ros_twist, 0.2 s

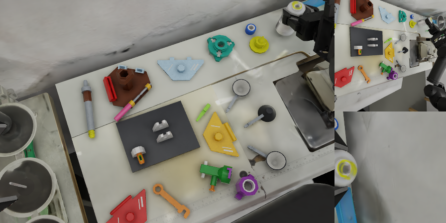R 520 -506 98, 85 -14 -50, -16 -99 0, 53. L 318 225 336, -6 -71 -70, -100 8 0, 107. Camera 148 47 799, 32 -14 -94, -39 -92 0

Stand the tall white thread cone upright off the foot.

right_twist: {linear: {x: 0.002, y: 0.007, z: -0.004}, angular: {x: 0.00, y: 0.00, z: 0.00}}
right_gripper: {position: 0.012}
left_twist: {linear: {x: 0.000, y: 0.000, z: 0.000}, angular: {x: 0.00, y: 0.00, z: 0.00}}
left_gripper: {position: 0.107}
